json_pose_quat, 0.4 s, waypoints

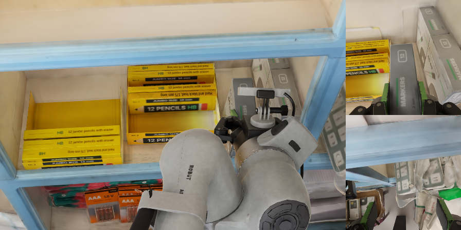R 350 -365 307, 50 0 -87, 1 -100 1, 88. L 427 -155 136, 85 5 -52, 4 -100 -2, 42. Camera -130 -36 941, 57 2 -82, 4 -100 0
{"right": {"position": [0.350, -0.365, 0.307], "rotation": [0.003, 0.966, 0.005, 0.257], "gripper": 0.088}, "left": {"position": [0.427, -0.155, 0.136], "rotation": [0.019, -0.871, -0.014, -0.491], "gripper": 0.042}}

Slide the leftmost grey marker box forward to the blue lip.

{"left": {"position": [0.426, -0.157, 0.132], "rotation": [0.016, -0.862, -0.024, -0.506], "gripper": 0.059}}
